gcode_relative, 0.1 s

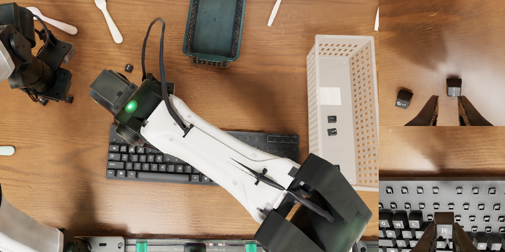R 252 84 79, 6 6 -100, -6 -100 -6, 14. L 356 318 46, 5 2 -100, -25 -97 -3, 19. Camera 133 3 719, 21 2 -98, 1 -100 -2

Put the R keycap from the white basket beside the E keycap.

T1 G91 G1 X-2.3 Y1.4 Z-1.9 A0.1 B0.0 C-0.1 S8.2
T2 G91 G1 X0.0 Y0.0 Z0.0 A0.0 B0.0 C0.0 S17.7
